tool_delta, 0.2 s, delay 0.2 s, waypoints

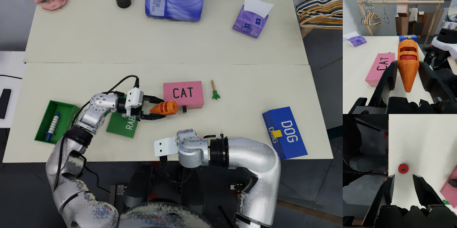R 60 638 64, 4 100 0, -13 1 99, 38. L -10 555 173, 98 19 -5, -4 -3 -100, 40. Camera 691, 3 96 27, 100 -3 0

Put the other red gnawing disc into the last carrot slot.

R498502510500499500500 L500500501500500500460
